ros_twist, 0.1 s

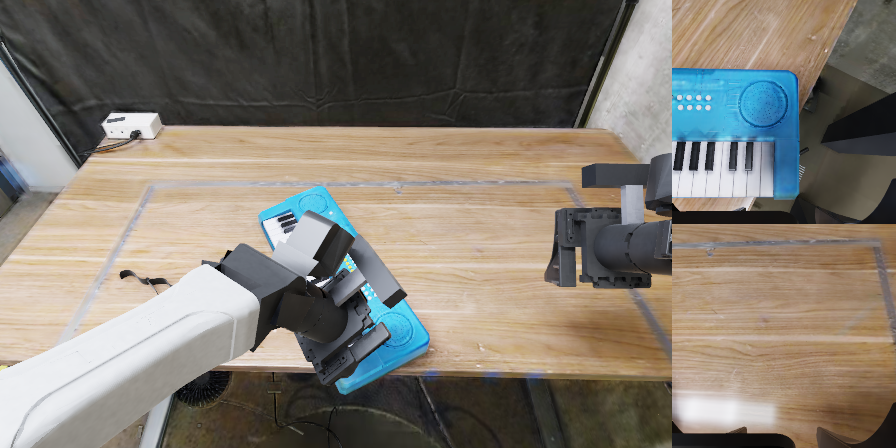R 363 -310 163, 65 3 -76, 1 -100 -2, 61. L 271 32 104, 22 -48 -85, -89 -45 3, 59. Camera 29 25 621, 69 2 -72, 1 -100 -1

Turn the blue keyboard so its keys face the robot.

right_twist: {linear: {x: -0.040, y: -0.045, z: 0.008}, angular: {x: -0.01, y: 0.02, z: -0.13}}
right_gripper: {position: 0.061}
left_twist: {linear: {x: 0.000, y: 0.000, z: 0.000}, angular: {x: 0.00, y: 0.00, z: 0.00}}
left_gripper: {position: 0.059}
